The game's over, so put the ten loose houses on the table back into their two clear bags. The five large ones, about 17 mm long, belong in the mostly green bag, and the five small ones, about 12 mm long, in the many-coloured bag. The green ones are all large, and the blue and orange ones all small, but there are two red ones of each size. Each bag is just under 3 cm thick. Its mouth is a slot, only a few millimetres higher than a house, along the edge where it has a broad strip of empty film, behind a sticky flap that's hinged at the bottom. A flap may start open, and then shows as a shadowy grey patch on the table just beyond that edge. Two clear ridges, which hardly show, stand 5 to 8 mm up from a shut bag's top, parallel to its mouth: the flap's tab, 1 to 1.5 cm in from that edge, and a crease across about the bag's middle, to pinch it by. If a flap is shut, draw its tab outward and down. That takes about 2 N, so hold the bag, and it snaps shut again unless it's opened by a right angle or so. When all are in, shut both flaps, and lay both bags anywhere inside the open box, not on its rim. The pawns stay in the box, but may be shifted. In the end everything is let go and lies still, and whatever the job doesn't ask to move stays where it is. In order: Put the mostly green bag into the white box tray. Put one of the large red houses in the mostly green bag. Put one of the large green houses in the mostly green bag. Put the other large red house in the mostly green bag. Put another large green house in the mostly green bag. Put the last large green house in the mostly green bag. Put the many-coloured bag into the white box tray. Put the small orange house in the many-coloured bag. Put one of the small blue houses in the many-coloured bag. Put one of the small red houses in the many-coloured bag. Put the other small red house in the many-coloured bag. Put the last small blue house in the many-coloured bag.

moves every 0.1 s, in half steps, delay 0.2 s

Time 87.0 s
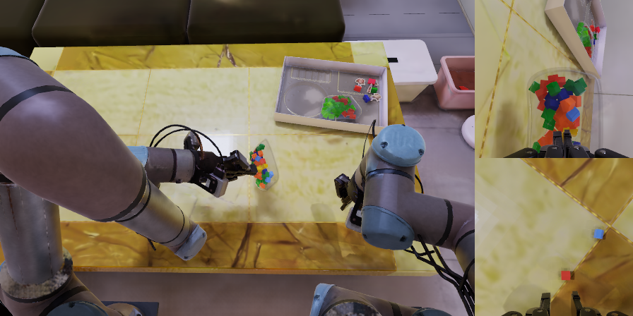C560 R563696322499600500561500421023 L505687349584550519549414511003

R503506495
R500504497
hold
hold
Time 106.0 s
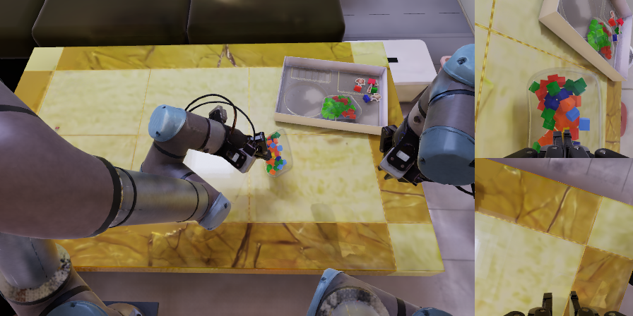C560 R581664331498600499529500404019 L519689366563577510577436504003

R513502491 L597492622501530577496
R506502495 L593496626499530578496
L583496645500526569496
L572498660499524562496
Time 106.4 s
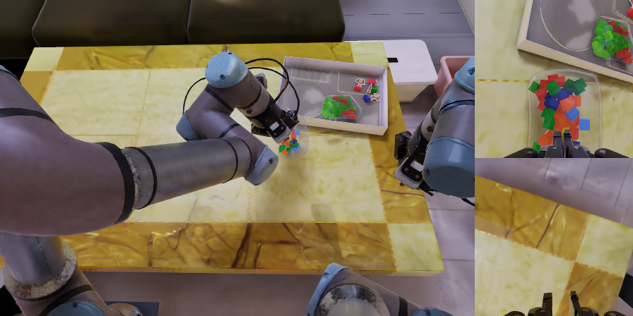C560 R584664329501600499530499405019 L529688379540591505592460495003

L560498682499520554496
L550500699500518548496
L541500701500514540496
L534500699499512533496
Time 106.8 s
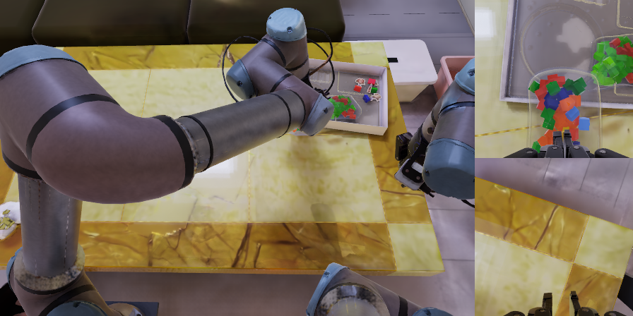C560 R584665329501600499530499405019 L539688399516599502598485485003

L530506682500508521496
L524510666499504514496
L517534621498502507496
L509558583
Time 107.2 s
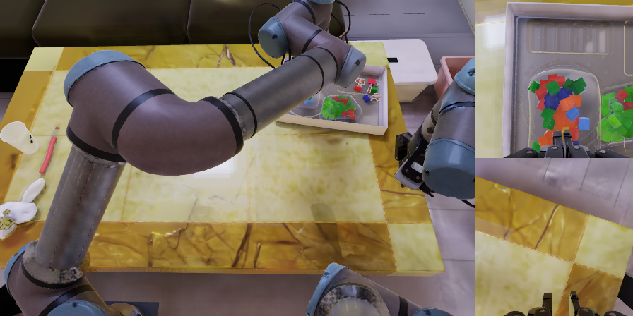C560 R584665329501600499530499405019 L544688424503600501598497481003

L504578547
L501592526
L501582513
L501570507
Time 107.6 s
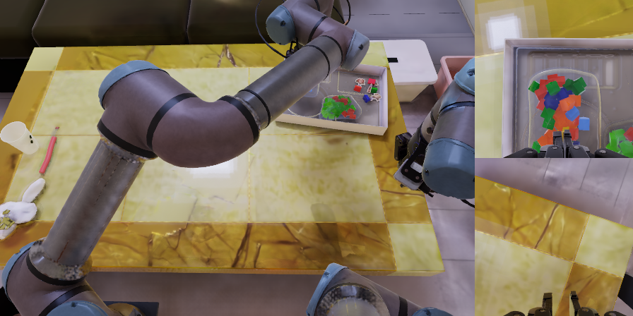C560 R584665329501600499530499405019 L544695432502600501598498481003

L499550501
L499532501
L497520500
L497512500
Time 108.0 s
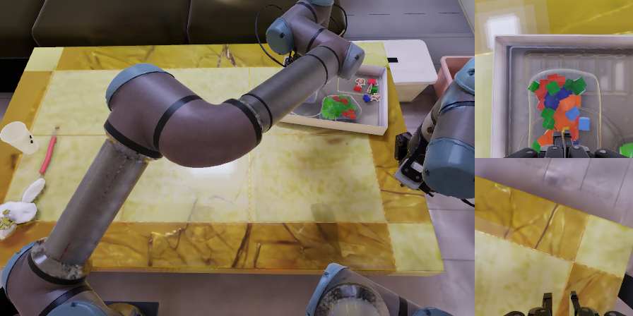C560 R584665329501600499530499405019 L545702433502600501598498481003

L499508499
L500506500
L500504500
hold
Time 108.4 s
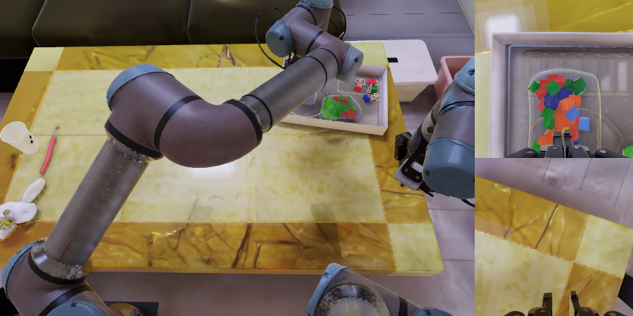C560 R584665329501600499530499405019 L545703432502600501598498481003

hold
hold
hold
L500498500501500499514
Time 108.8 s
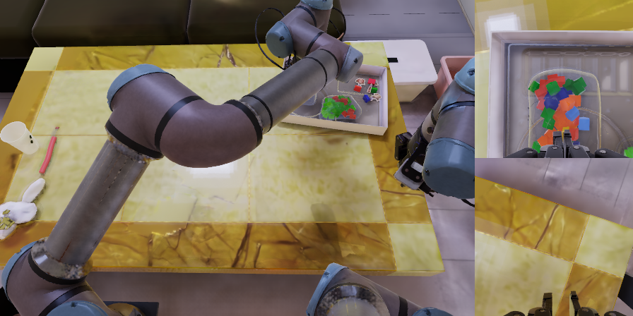C560 R584665329501600499530499405019 L544704432502600500598498481003

hold
L500498500501500499514
L499496499500500500514
L500456500500500500510
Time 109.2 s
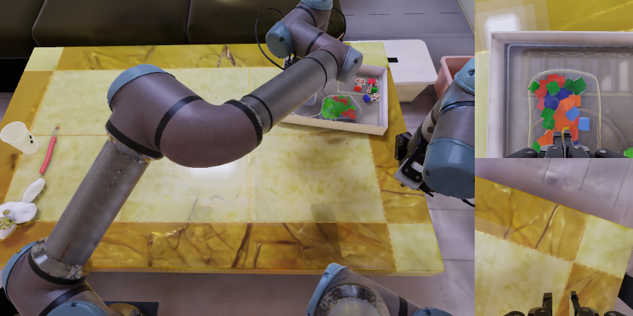C560 R584665329501600499530499405019 L545704432502600501598498481014

L500420500500500500506
L500386500500500500506
L501364501500500500506
L501390501
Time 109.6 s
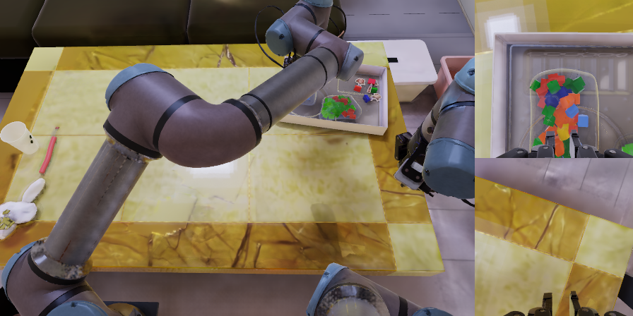C560 R584665329501600499530499405019 L544696432502600501598498481023

L500422500
L500454500
L500476500
L500488500
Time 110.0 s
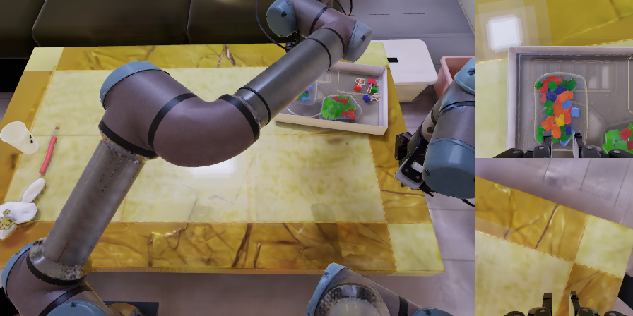C560 R584665329501600499530499405019 L544686432502600501598498481023

L500494500
hold
hold
hold
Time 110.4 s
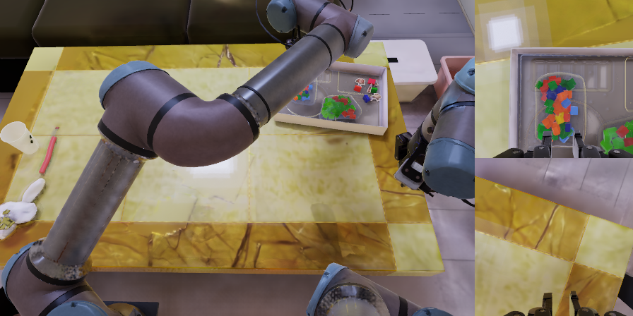C560 R584665329501600499530499405019 L544685432502600501598498481023

hold
hold
hold
hold
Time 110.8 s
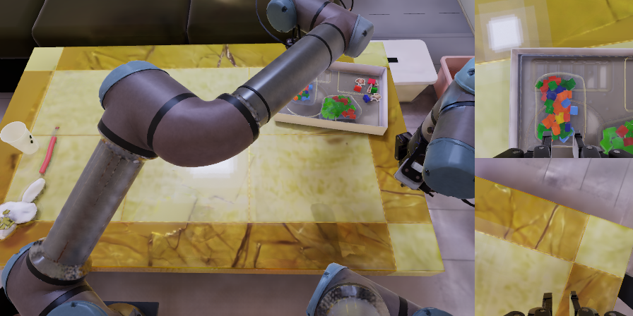C560 R584665329501600499530499405019 L544684432502600501598498481023

hold
hold
hold
hold
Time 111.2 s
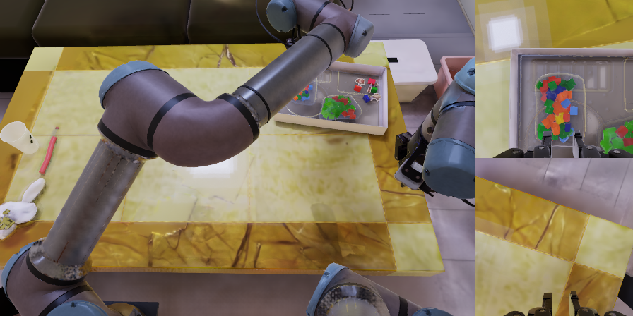C560 R584665329501600499530499405019 L545684432502600501598498481023

hold
hold
hold
hold
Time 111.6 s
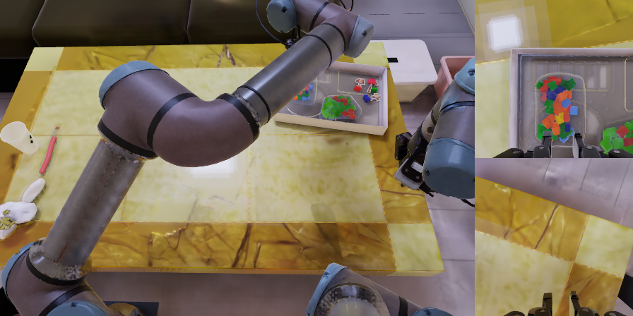C560 R584665329501600499530499405019 L544685432502600501598498481023

done
